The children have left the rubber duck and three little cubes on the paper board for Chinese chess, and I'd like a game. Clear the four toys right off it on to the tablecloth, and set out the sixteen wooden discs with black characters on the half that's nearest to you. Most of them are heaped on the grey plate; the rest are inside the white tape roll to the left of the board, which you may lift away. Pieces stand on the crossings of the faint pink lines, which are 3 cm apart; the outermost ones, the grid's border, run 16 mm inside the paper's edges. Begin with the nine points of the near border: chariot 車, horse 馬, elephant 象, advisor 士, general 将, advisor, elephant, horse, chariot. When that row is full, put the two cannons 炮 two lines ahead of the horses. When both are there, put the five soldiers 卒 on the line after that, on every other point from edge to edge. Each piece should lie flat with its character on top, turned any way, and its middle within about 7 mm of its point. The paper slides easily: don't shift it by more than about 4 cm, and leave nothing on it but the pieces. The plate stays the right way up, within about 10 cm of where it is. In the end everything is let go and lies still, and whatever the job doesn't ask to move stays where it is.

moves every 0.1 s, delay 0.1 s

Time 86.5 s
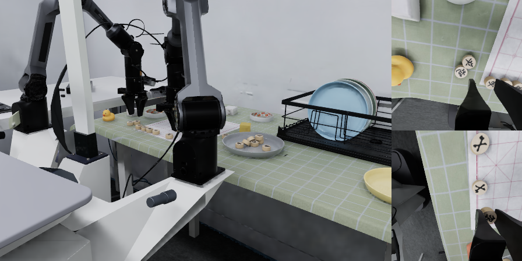C517 R479580517499600497576503565023 L439580559502600502583499445033

R499513500 L490505511500523501500
R501512500 L489507510499523501500
R501512500 L490508509499523501500
R501512501 L490509508499523501500
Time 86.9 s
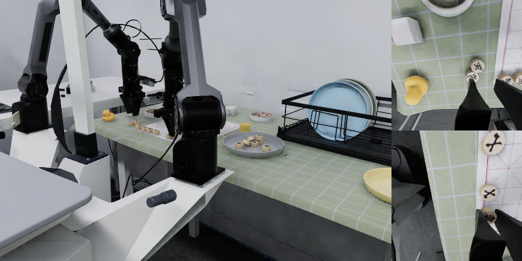C517 R477585516499600496574503567023 L436581563503600502566500425033

R501508501 L494509505499515501500
R501505503 L496511501499507500500
R501502504 L497512498
R501501505 L497514496
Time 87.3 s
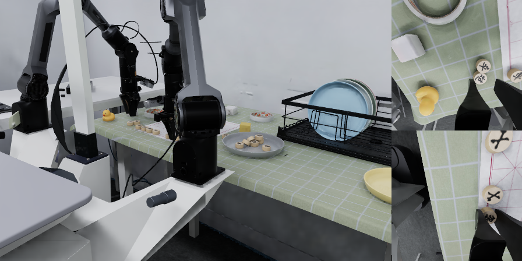C517 R477587516499600496574503567023 L435582566503600502552500415033

R500500505 L497512497
R500499506 L498512496
R500499505 L499512496
R500499505 L499512496498500501500
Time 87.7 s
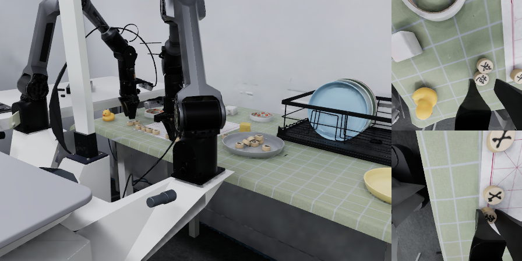C517 R477588516499600496574504567023 L434584565503600502552500415033

R501499505 L499510496
R501499505 L499508496
R500499504 L500506497
R500499504 L500506497
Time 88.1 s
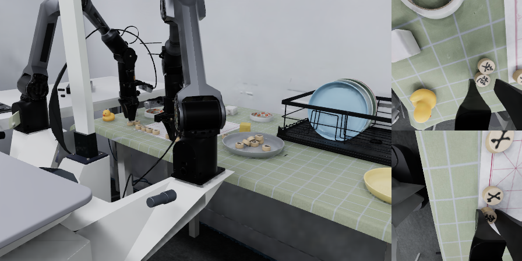C517 R478588516499600496574504567023 L434586565503600502552500414033

R500499503 L500506497
L500506498
L500504498
L500503499
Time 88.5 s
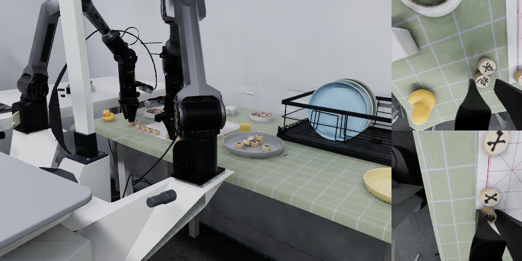C517 R478588517499600497574503567023 L434587564502600501552499415033

hold
hold
hold
hold
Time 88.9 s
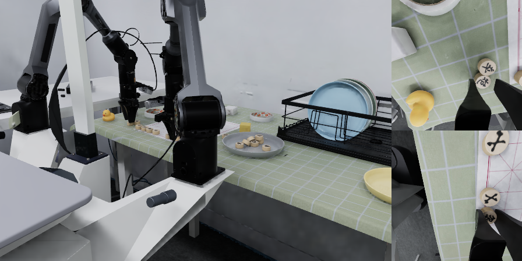C517 R478588517498600497574503567023 L434587564502600500552499415033

R499499501502500500500
R498498502503500501500
R498499501
hold
R500499497
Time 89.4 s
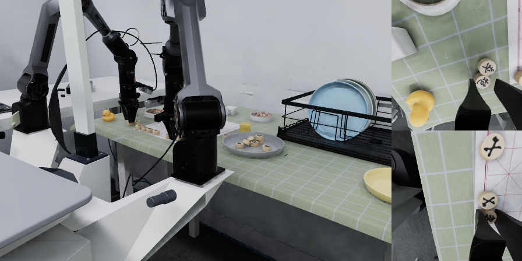C517 R477588518498600500574502567023 L434587564502600500552499415033

R500498497
R500498497
R500499497
hold
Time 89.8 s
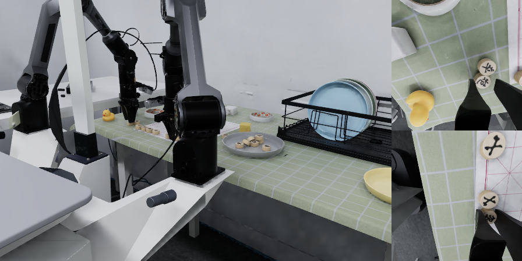C517 R477588518497600500574502567023 L434587564502600500552499415033

hold
hold
hold
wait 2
R499500500500500500516
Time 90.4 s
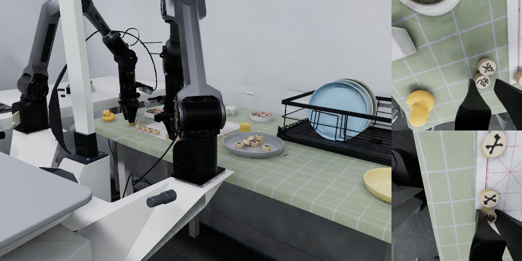C517 R477587518497600500574502567023 L434587564502600500552499415033

R500500500500500500516
R500500500500500500509
R499500500
hold
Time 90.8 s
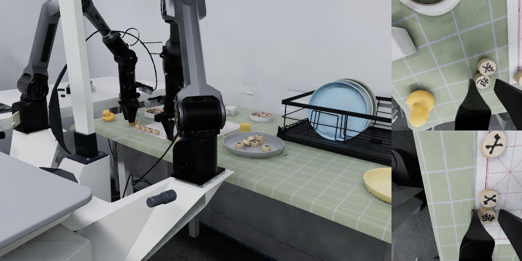C517 R477587518497600500574502567038 L434587564502600500552499415033

hold
R501490501
R502480502500501500500
R506480500500509500500
R512483497501517500500
R516488495501524500494
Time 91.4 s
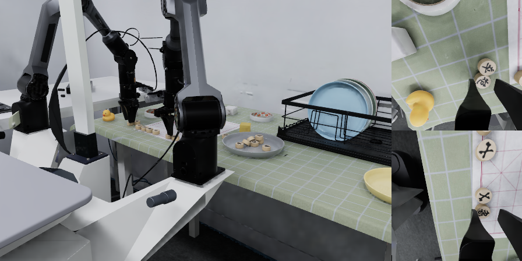C517 R478583518497600502576501565038 L434587564502600500552499415033

R519491493501526499494
R522494492501525499500
R523494492501525499500
R525495492502525499500
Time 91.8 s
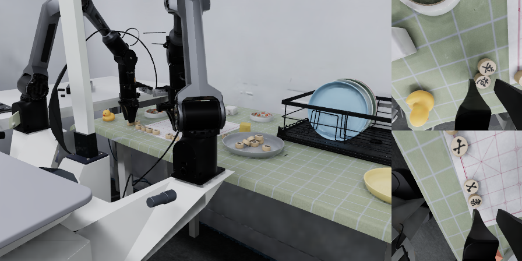C517 R483579517498600504591500542033 L434587564502600500552499415033

R525495493503525499500
R526496493503525499500
R527496493503525499500
R528496493503524499500
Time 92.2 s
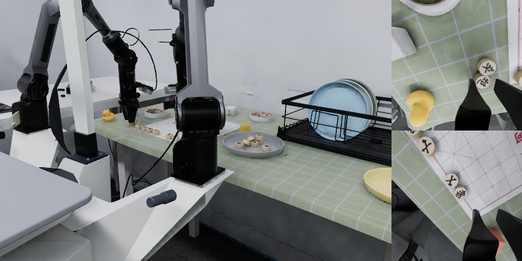C517 R490577514500600506599499516033 L434587564502600500552499415033

R529497492503524499500
R530497492503524500500
R530498491503525500500
R530498491503525499500
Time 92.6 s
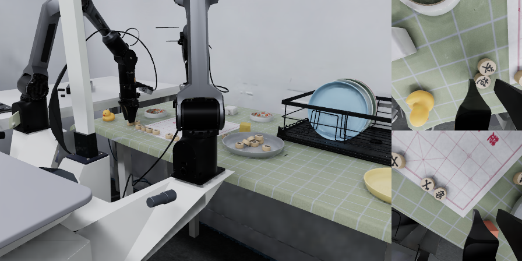C517 R499576512502600509599499489033 L434587564502600500552499415033

R530499491502525499500
R530499491502524499500
R530500491503524499500
R529500491503524499500
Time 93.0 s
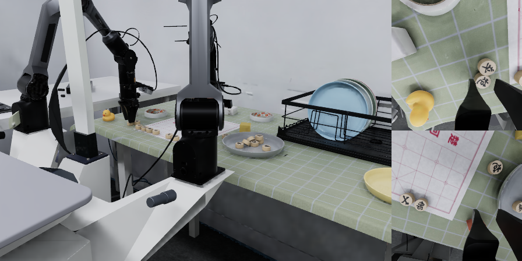C517 R509576509506599511592499462033 L434587564502600500552499415033

R529501491503525499500
R527501491503525499500
R526502491503525499500
R525502491502524499500
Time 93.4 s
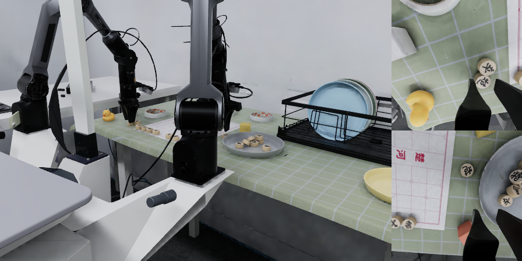C517 R516576506509599512581500441033 L434587564502600500552499415033

R524503492502524499500
R523505491502524499500
R521508490501524499500
R515507492500517499500
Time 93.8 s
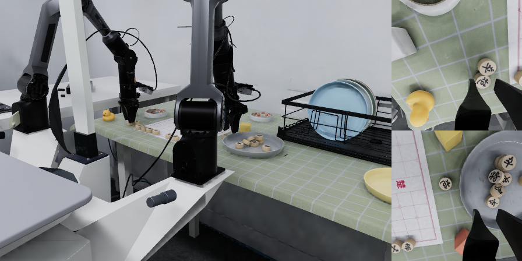C517 R524576503513598512559502419033 L434587564502600500552499415033

R514508493500516499500
R514509493500516500500
R514509492500515500500
R509511493499510500500
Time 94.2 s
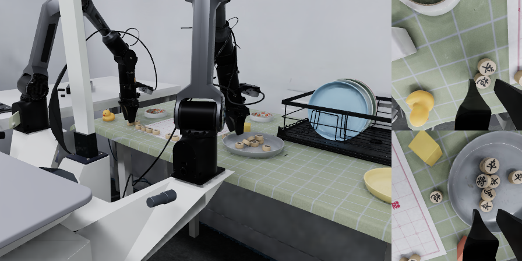C517 R529577502516598512543504410033 L434587564502600500552499415033

R504512494498504499500
R501514494
R500513495
R499512496
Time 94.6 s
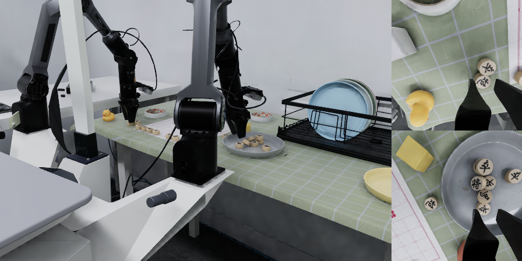C517 R530579500517598511538504408033 L434587564502600500552499415033

R500510497499500500500
R500508497
R500507497
R501506497
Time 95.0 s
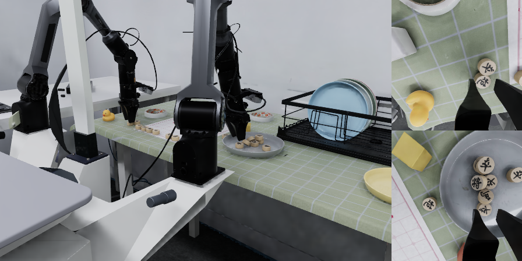C517 R530581500517598512538505407033 L434587564502600500552499415033

R501506497
R501506497
R500504497
R500502498
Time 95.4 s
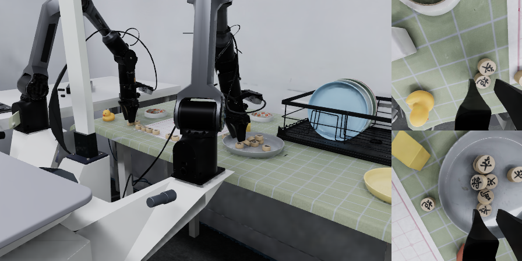C517 R530582500517598511538504407033 L434587564502600500552499415033

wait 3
R501491502501500499500
R503482503
R505481503498497505500
R507481503495494511500
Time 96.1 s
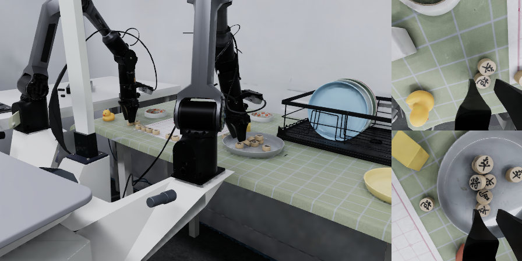C517 R530581500517598510538503408033 L434587564502600500552499415033

R509482505494491515500
R511483505493489517500
R513488506492488517500
R514491506492488518500
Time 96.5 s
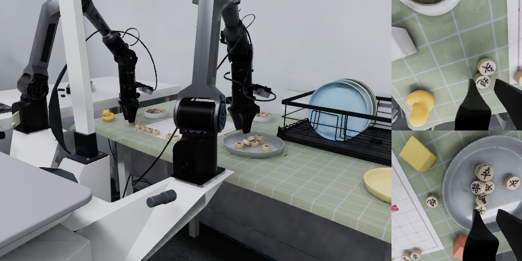C517 R534576502501600504546503411033 L434587564502600500552499415033

R512495506492488518500
R511498505493488518500
R505502502495492513500
R501505499498496507500
